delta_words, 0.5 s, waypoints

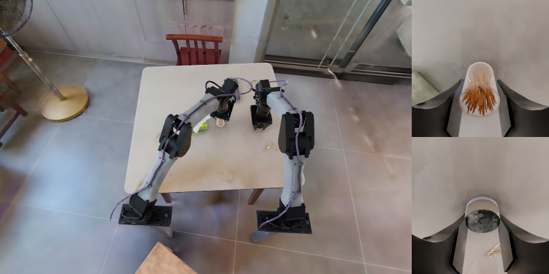R 261 902 594, 2 98 18, 100 -2 3, 39. L 71 878 630, 14 90 41, 94 0 -33, 41. Camera 920, -1 86 51, 100 1 0

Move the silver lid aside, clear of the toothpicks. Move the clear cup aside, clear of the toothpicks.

R left 1 up 1 away 2 tipaway 1 tipleft 1 close 39 L left 5 down 1 away 5 ccw 1 close 41
